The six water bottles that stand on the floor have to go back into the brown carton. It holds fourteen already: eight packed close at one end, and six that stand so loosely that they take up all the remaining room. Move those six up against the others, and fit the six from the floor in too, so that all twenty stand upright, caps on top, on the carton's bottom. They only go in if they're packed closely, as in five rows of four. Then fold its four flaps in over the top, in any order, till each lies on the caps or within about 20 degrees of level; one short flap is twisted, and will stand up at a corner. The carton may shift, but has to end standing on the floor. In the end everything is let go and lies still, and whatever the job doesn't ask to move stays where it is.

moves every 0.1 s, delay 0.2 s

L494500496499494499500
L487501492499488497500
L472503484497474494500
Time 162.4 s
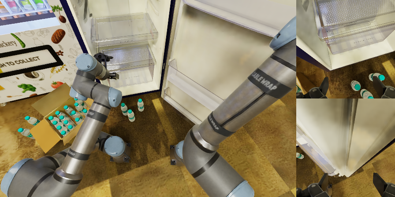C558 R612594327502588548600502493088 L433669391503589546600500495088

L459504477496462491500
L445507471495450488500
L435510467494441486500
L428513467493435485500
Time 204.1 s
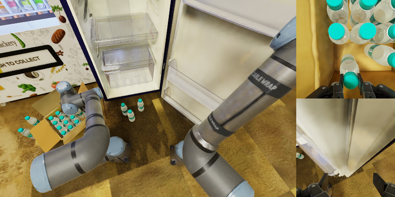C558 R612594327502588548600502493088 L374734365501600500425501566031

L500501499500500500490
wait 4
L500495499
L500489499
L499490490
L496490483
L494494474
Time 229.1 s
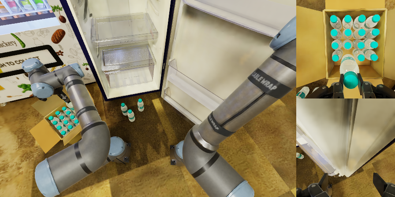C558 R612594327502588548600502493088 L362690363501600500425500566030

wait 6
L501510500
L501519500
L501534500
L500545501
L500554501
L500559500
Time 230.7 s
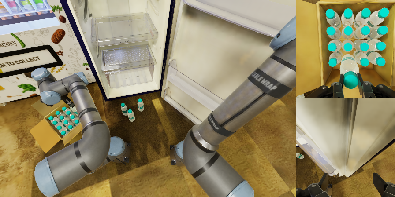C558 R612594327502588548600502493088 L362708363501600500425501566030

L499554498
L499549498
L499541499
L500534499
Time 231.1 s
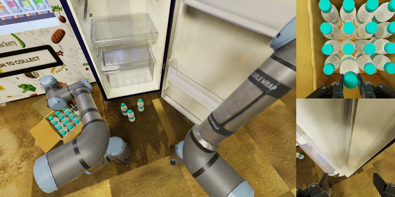C558 R612594327502588548600502493088 L362722362501600500425501566030

L500529500
L500525500
L500518500
L500512500
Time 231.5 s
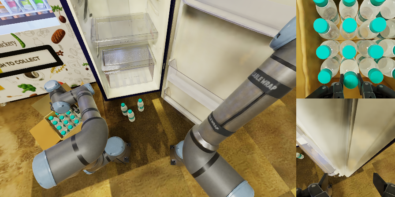C558 R612594327502588548600502493088 L362730362501600500425501566030

L500507500
L500504500
hold
hold
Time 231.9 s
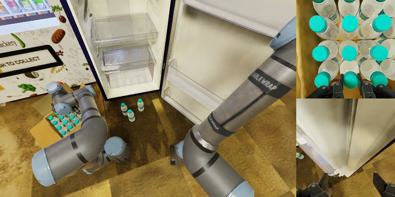C558 R612594327502588548600502493088 L362734362501600500425501566030

hold
hold
hold
L500499499500500500514
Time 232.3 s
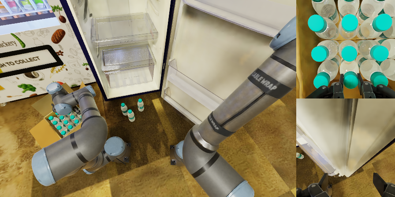C558 R612594327502588548600502493088 L362734362501600500425501566030

L500499499500500500506
L500499499500500500506
L500499499500500500506
hold
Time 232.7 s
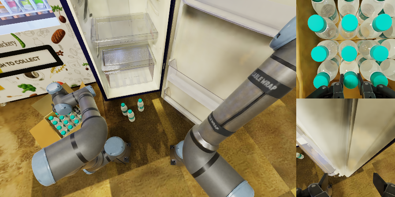C558 R612594327502588548600502493088 L362734362501600500425500566035

hold
hold
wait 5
L500484500
L500469500
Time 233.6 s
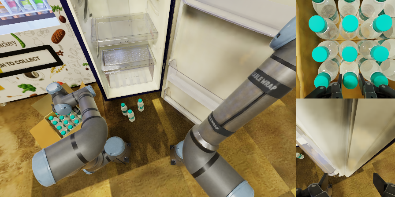C558 R612594327502588548600502493088 L362734362501600500425500566036

L494443501500505500516
L488422503500509500516
L471410506500515500516
L456404509500519500516
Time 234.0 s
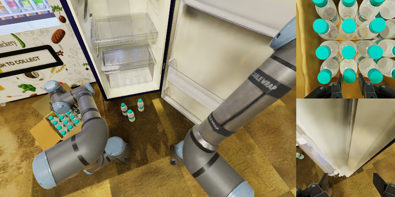C558 R612594327502588548600502493088 L361727362501600500425500567036

L438408512500523500500
L425414514500526500500
L412426517500529500500
L402437518500531500500
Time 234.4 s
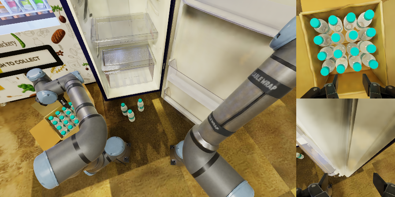C558 R612594327502588548600502493088 L352705364501600500436500577053

L394454520500532500500
L388468521500533500500
L384487522500534500500
L382501523500534500500
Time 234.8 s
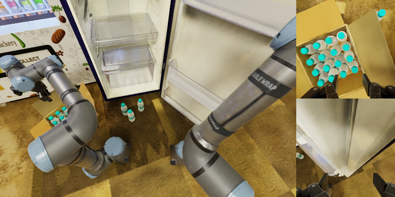C558 R612594327502588548600502493088 L329689368501600500457500590053

L385522522500533500500
L388537522500532500500
L398558520500530500500
L407573518500528500500
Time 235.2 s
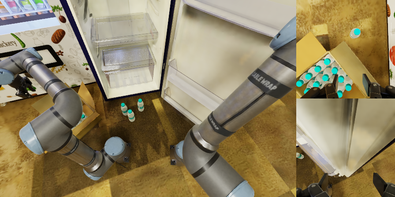C558 R612594327502588548600502493088 L301687373500600500484500599053

L433588513500525500500
L455598509500523501500
L475592505500516501500
L488583502500511500500
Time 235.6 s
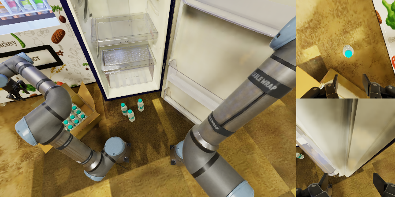C558 R612594327502588548600502493088 L278705378500600500510500599053

L495559500500506500500
L498538500500503500500
L499522500
L500512500
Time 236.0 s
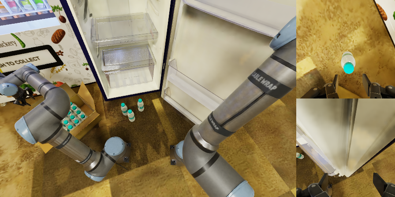C558 R612594327502588548600502493088 L275722378500600500519500598053

L500507500
L500505500
L500503500
L500502500
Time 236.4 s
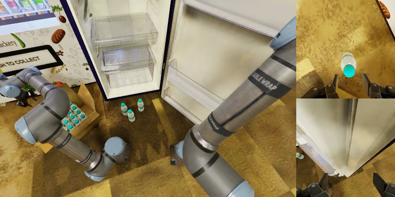C558 R612594327502588548600502493088 L275726378500600500520500598053

hold
hold
hold
hold
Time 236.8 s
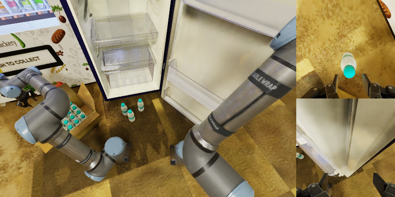C558 R612594327502588548600502493088 L275726378500600500520500598053

L500510500
L500520499
L500527499
L500530499
L500527500
L500522500
L500515500
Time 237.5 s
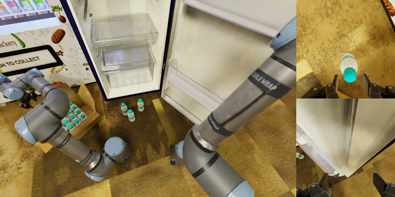C558 R612594327502588548600502493088 L275732378500600500520500598053

L500509500
L500505500500500500468
L500502500500500500468
L500501500500500500468
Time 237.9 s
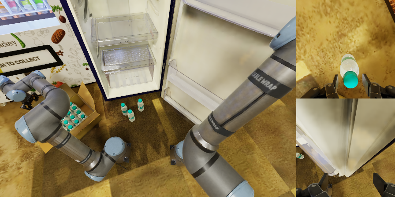C558 R612594327502588548600502493088 L275736378500600500520500598053

hold
L500500500500500500484
L500500500500500500490
L500499500500500500490
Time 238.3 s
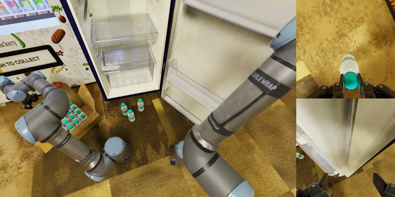C558 R612594327502588548600502493088 L275737378500600500520500598030

L500499500500500500490
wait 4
L500484499
L500469499
L499449491500498500490
L498432484500496500490
L497418466500492500490
L495409452500489500490
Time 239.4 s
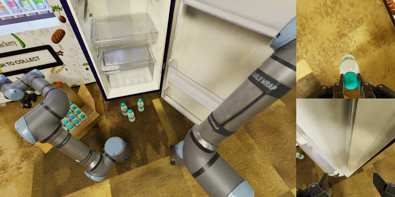C558 R612594327502588548600502493088 L275731377500600500519500598030

L498404439500486500490
L500401432500485500490
L517405429500481501490
L532409428500478501490
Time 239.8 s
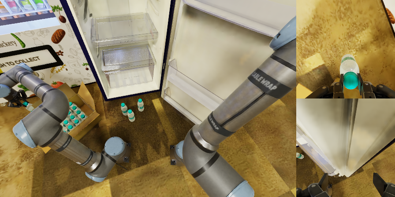C558 R612594327502588548600502493088 L274708365501600500510500600030

L556422433500473501490
L576434439500470501490
L594451457500467500490
L606463474500465500490
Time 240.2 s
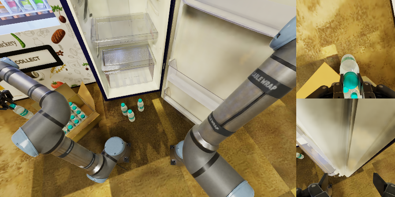C558 R612594327502588548600502493088 L281689351500600500493500600030

L609478505500465500490
L608491530500466500490
L599503555500468500490
L590511572501470500490
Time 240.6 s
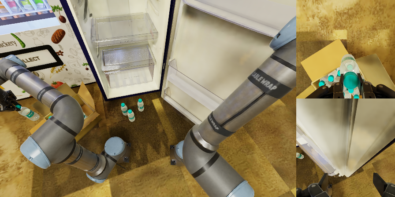C558 R612594327502588548600502493088 L305679344500600500466501594030

L583516584501472500490
L580519590501473500490
L576521591500474500490
L574523590500475501490
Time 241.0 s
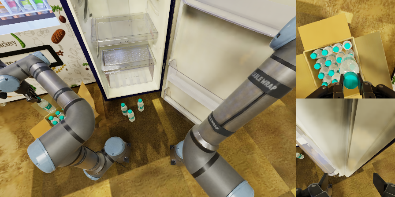C558 R612594327502588548600502493088 L327681361501600500443501582030

L563524576500482501490
L553524563500488501490
L536518542501493500490
L523512526501497500490
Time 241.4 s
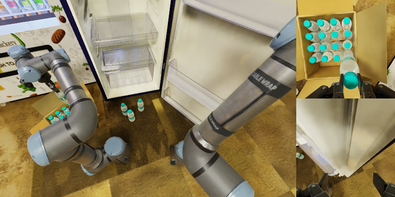C558 R612594327502588548600502493088 L345687384500600499427501568030

L512507514
L506503507
L503502504
L501501502
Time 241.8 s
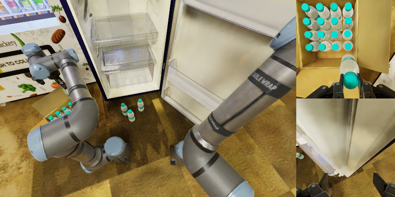C558 R612594327502588548600502493088 L350690390500600500425500566030

hold
hold
hold
hold
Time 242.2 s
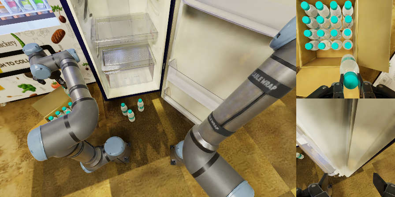C558 R612594327502588548600502493088 L350690391500600500425500566030

hold
L500509499
L500519499
L500534499
L500545499
L500553499
L500559499
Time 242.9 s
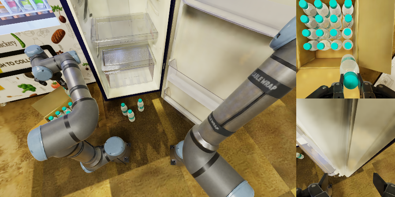C558 R612594327502588548600502493088 L350694391500600500425500566030

L500561499
L500562499
L499560498
L499559498
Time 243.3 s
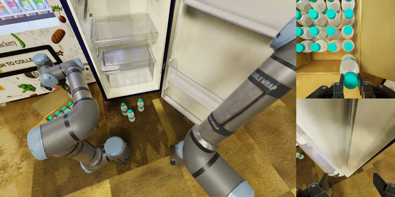C558 R612594327502588548600502493088 L350708391500600500425500566030

L499553498
L499548498
L499540498
L499534499
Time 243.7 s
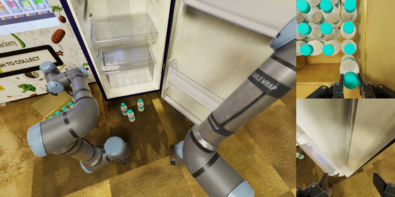C558 R612594327502588548600502493088 L350722391500600500425500566030

L499528499
L499525499
L499518499
L500512500
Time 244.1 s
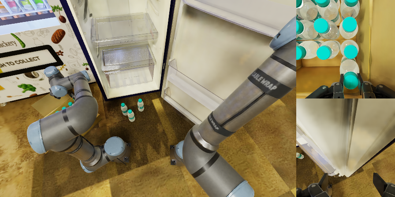C558 R612594327502588548600502493088 L350731390500600500425500566030

L500507500
L500503500
hold
hold
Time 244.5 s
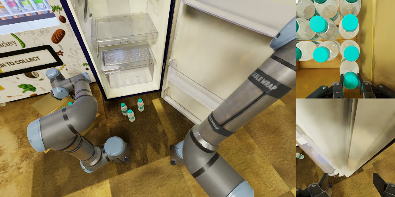C558 R612594327502588548600502493088 L350734390500600500425500566030

hold
L500500500499500500514
L500500500499500500506
L500500500499500500506
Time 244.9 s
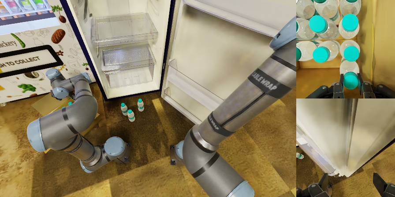C558 R612594327502588548600502493088 L350734390500600500425500566030

L500499500500500500506
hold
hold
hold
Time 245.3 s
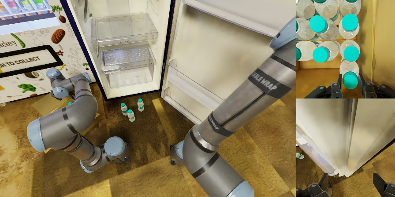C558 R612594327502588548600502493088 L350734390500600500425500566036

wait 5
L500486499
L500471499
L506445497499500500517
L511424495499500500517
L525411488499500500517
L537404482500500500517
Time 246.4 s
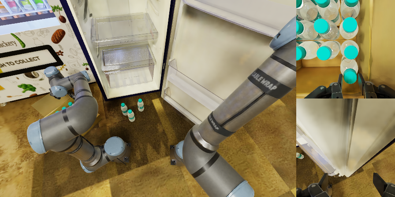C558 R612594327502588548600502493088 L350728390500600500425500566036

L555409476
L570416471
L585431469
L596445468
